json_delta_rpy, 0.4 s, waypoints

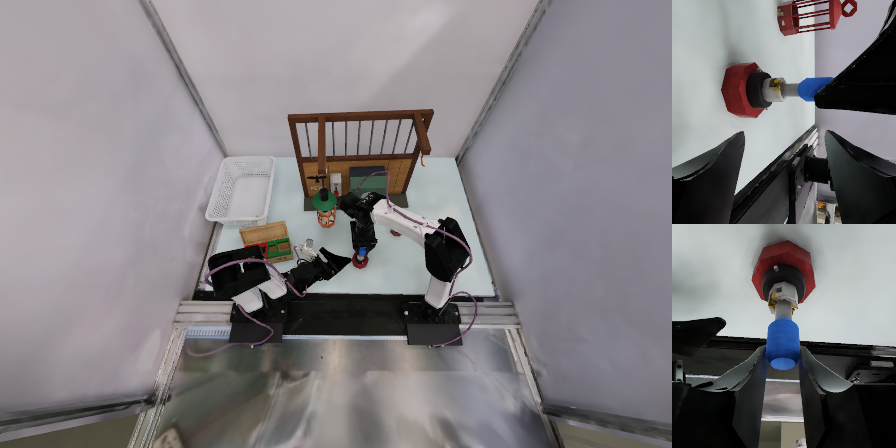R 202 -66 111, 2 2 -100, 7 -100 -2, 25. L 165 3 85, 68 -69 -25, -1 -35 94, 70. Camera -180 7 961, 50 2 -86, 1 -100 -2

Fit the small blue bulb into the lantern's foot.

{"right": {"position": {"x": 0.0, "y": 0.0, "z": -8.0}, "rotation": {"roll": 0.1, "pitch": 0.2, "yaw": 0.0}, "grip": 0.00}, "left": {"position": {"x": 0.4, "y": -0.3, "z": -0.5}, "rotation": {"roll": 0.0, "pitch": 0.3, "yaw": 0.1}, "grip": 0.82}}
